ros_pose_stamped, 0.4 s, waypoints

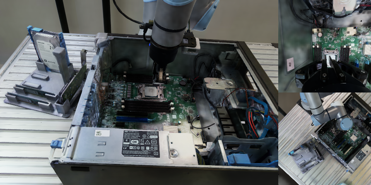R 303 -19 64, -17 0 -99, 98 -4 -17, 13. Camera 762 -104 473, -70 5 -71, 2 100 6
pose: {position: {x: 0.3032, y: -0.0187, z: 0.0637}, orientation: {x: -0.719, y: -0.690, z: 0.059, w: 0.060}}
gripper: {position: 0.0130}

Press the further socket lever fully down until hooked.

pose: {position: {x: 0.3368, y: -0.0701, z: 0.0598}, orientation: {x: -0.721, y: -0.691, z: -0.038, w: -0.042}}
gripper: {position: 0.0072}
